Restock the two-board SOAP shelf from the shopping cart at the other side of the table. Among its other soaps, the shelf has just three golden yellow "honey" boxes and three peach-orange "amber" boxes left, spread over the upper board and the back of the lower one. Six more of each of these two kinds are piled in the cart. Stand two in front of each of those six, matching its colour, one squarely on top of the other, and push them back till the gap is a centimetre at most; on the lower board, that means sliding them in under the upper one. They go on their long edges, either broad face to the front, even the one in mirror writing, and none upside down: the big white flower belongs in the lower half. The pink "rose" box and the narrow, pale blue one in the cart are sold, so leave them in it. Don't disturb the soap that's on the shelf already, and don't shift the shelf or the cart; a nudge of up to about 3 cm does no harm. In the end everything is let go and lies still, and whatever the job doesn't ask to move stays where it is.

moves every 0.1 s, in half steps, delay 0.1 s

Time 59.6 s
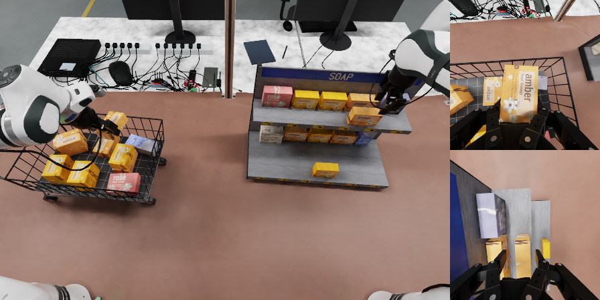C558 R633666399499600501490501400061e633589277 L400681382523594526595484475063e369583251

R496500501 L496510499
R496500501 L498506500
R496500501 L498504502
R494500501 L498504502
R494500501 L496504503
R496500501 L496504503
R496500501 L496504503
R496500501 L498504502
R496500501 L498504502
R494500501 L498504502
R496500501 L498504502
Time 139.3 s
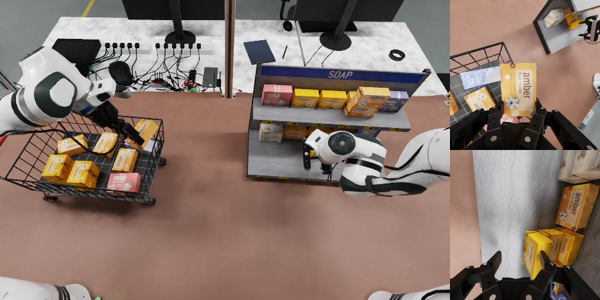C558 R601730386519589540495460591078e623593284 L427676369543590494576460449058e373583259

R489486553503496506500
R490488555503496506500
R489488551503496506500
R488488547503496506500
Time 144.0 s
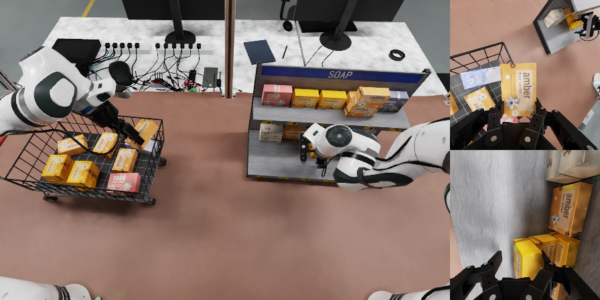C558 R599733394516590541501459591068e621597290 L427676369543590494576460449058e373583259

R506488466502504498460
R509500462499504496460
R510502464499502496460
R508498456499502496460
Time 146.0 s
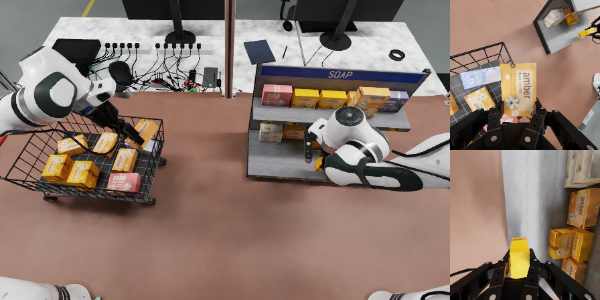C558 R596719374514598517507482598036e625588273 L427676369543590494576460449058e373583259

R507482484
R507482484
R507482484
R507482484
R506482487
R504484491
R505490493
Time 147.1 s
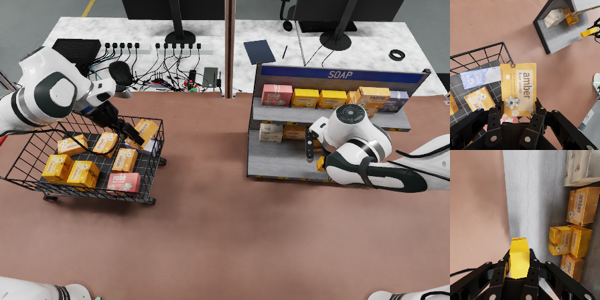C558 R597716373515597516508482598036e626588271 L427676369543590494576460449058e373583259

R501506494
R501506496
R501504496
R501504496
R501504496
R501504496
R501504496 Le500500500
R500504498 Le500500500
Le500500500
Le500500500
hold
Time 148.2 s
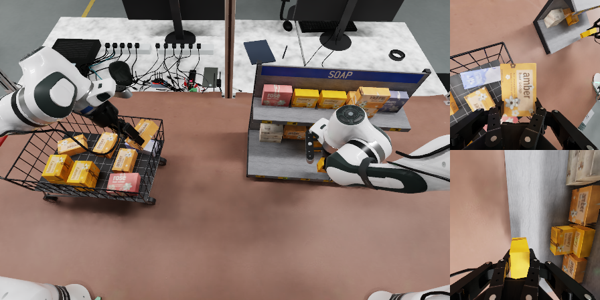C558 R597717372515598516508483598035e626588270 L427676369543590494576460449058e373583259

hold
hold
hold
R498500502e500500500
R500500500e500500500
Re500500500
Re500500500
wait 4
R502476502
R503454504498500500490
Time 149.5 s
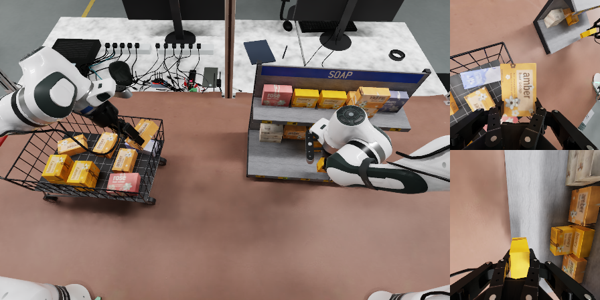C558 R597717372515598516508482598035e626587270 L427676369543590494576460449058e373583259

R503414506
R504380509494498499490
R502356514493498497490
R499344516493498497490
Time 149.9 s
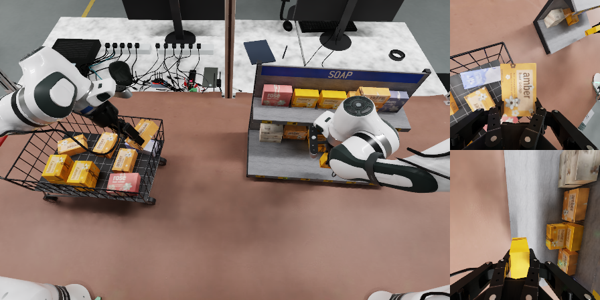C558 R598706373514598516508483598035e627586265 L427676369543590494576460449058e373583259

R497346515494498499490
R495350515494498499490
R493360518492496499490
R492366522492496499490
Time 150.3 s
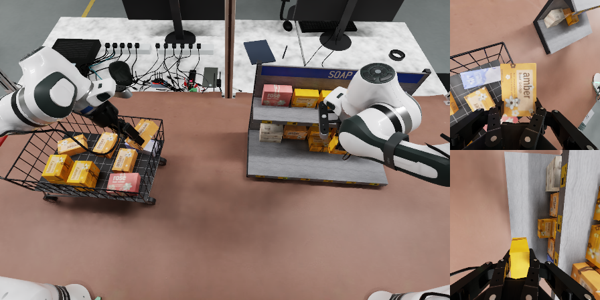C558 R598682374514598515508484598035e630584257 L427676369543590494576460449058e373583259

R490388534492498499490
R488408545492498499490
R486438559492498499490
R485464574492498499490
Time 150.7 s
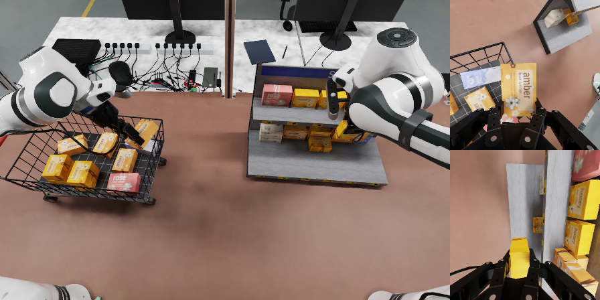C558 R598663376513598514507485599035e630584256 L427676369543590494576460449058e373583259

R482490591490500500490
R482506601489500498490
R483516607489500498490
R481522609489500498490
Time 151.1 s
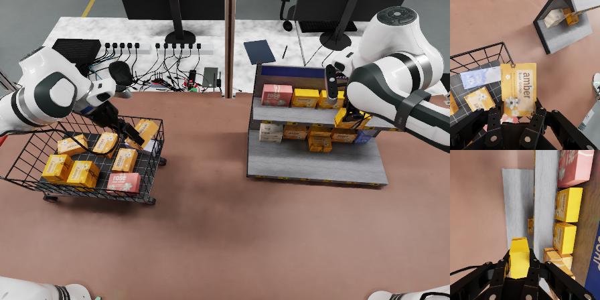C558 R596658384513598514506486599035e628586263 L427676369543590494576460449058e373583259

R483524607490500500490
R484526602490500500490
R488522579492500499490
R489530565491500497490
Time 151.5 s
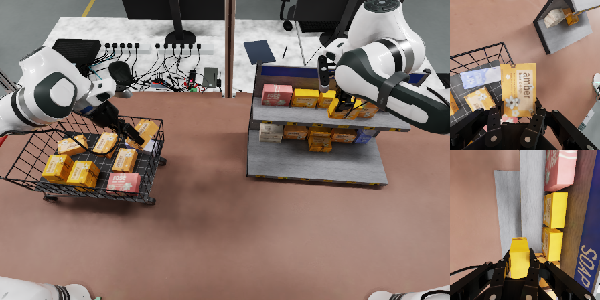C558 R594661396513599512506488599035e625589275 L427676369543590494576460449058e373583259

R491536550493500497490
R493540542494500499490
R496532535
R497532531
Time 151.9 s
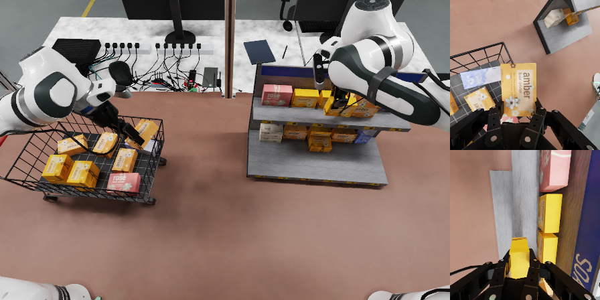C558 R593664401513599510506489599035e623592281 L427676369543590494576460449058e373583259

R497530529
R497532527
R497534527
R496534525
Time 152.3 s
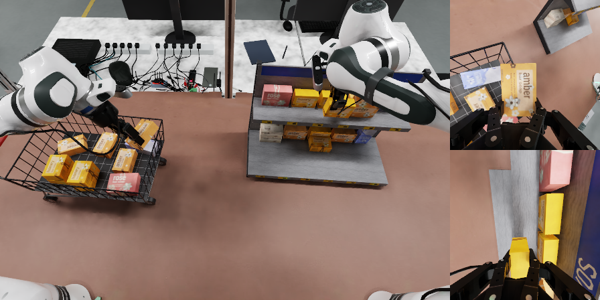C558 R593666402513599509506490599035e623593283 L427676369543590494576460449058e373583259

R498536523
R498538521
R500534520
R499528518
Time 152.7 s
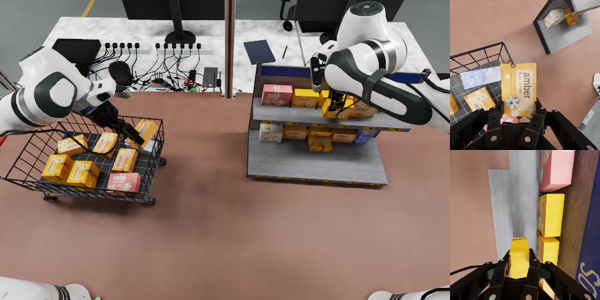C558 R593668402513599509506490599035e622593283 L427676369543590494576460449058e373583259

R499524518
R499522518
R499522518
R499522518
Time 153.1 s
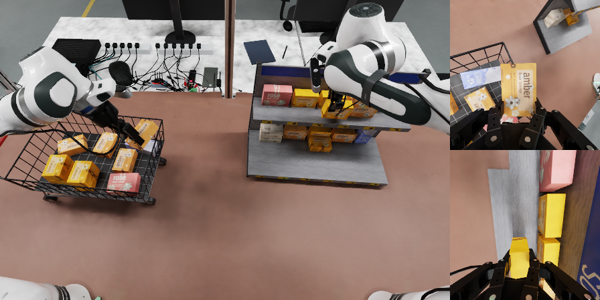C558 R593669402513599509506490599035e622593284 L427676369543590494576460449058e373583259

R499520516
R499512514
R496502511
R496494509
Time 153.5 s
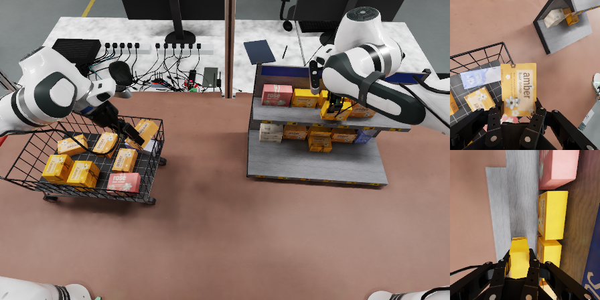C558 R593673404513599508507491599035e622594285 L427676369543590494576460449058e373583259

R495492507
R495492507
R497494505
R496496503
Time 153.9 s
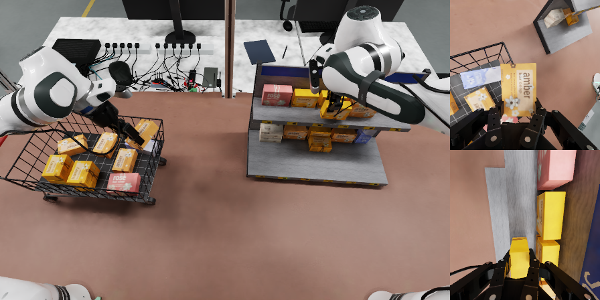C558 R593672404513599509507490599035e622594286 L427676369543590494576460449058e373583259

hold
hold
hold
hold
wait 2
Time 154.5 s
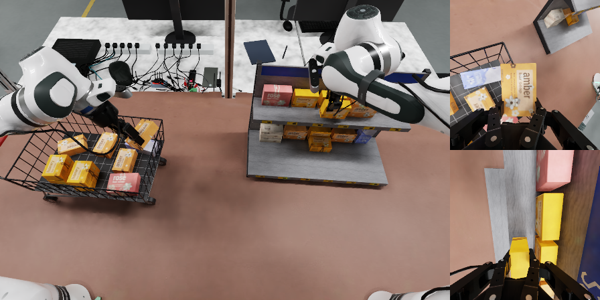C558 R592672405512599509506490599035e622594286 L427676369543590494577460449058e373583259

hold
hold
hold
hold
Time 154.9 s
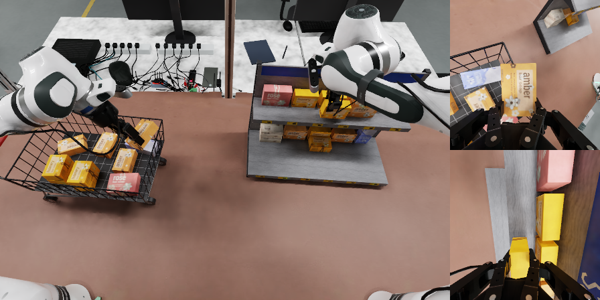C558 R592672405513599508506491599035e621595286 L427676369543590494577460449058e373583259

R502506500
R500510500
R500516500
R500520500
R500520500
R500518500
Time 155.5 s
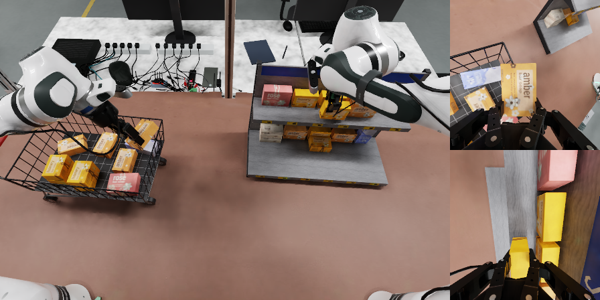C558 R593673405513599507506492599035e621595287 L427676369543590494576460449058e373583259

R500514500
R500510500
R500506502504500499526
R500506502504500501526
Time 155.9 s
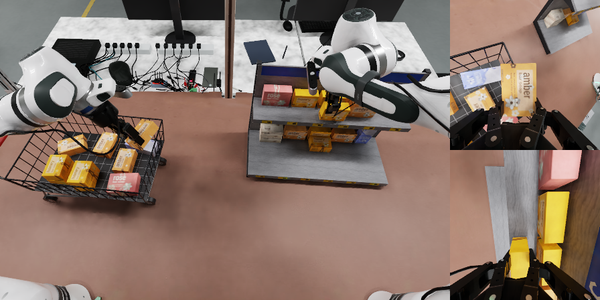C558 R593674405513599507506492600035e621595288 L427676369543590494577460449058e373583259

R500506502504500501526
R500506502504500499518
R500506500504500499505
R500506500
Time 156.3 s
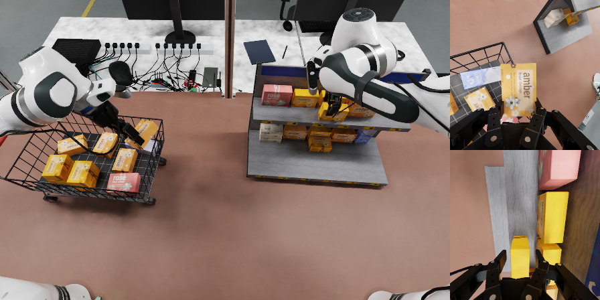C558 R592674405513599507506492599061e621595288 L427676369543590494577460449058e373583259

R502506500
R502506500
R502506500
R502506500
R502506500
R504506499
R504506497
R505504495
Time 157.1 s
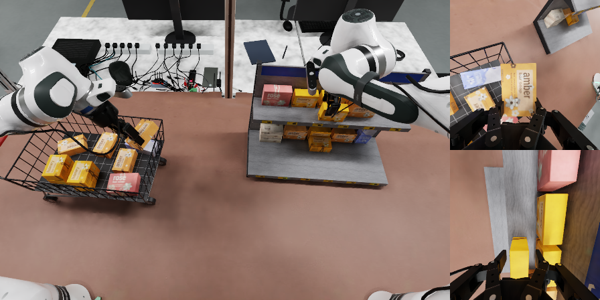C558 R592675405513599508506491599061e621595288 L427676369543590494576460449058e373583259

R505478495
R505454495
R505434493
R504418487
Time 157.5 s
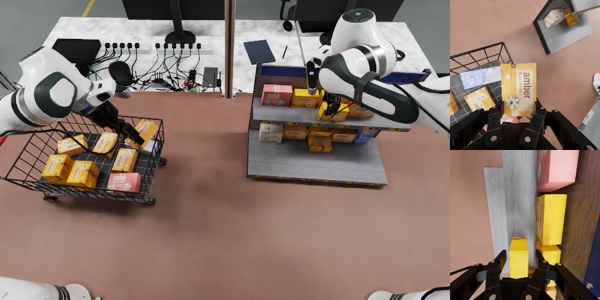C558 R592673406513599509506491599061e621595287 L427676369543590494576460449058e373583259

R500428476500498498500
R496444466499494496500
R491466449501490494460
R488480435503488493460
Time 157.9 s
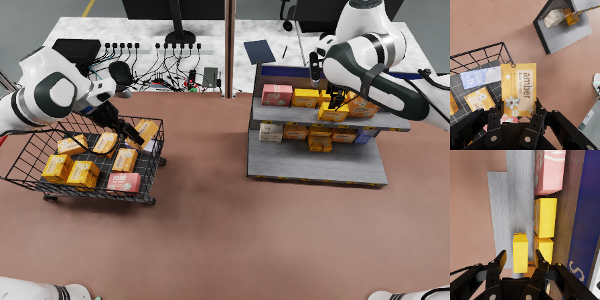C558 R591664404513599510505489599060e621594285 L427676369543590494576460449058e373583259

R487490419503486491460
R490494410506484489460
R492502410508480486474
R494510412509478484482
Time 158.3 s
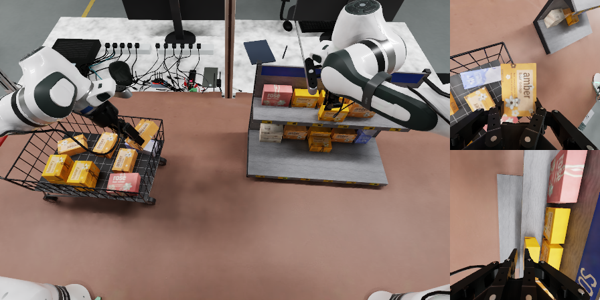C558 R586663395513599511499489599010e622591278 L427676369543590494576460449058e373583259

R500528421511476482500
R503542428513474481500
R508556444513472479500
R510564453513472479500
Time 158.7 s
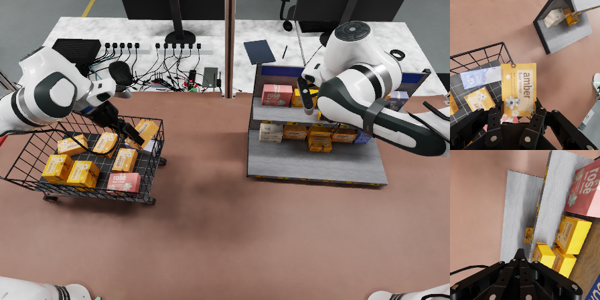C558 R583668386518597516487486598000e624587269 L427676369543590494576460449058e373583259

R514566465511472480500
R513566471511472480500
R514564477511472480500
R512564477511472480500
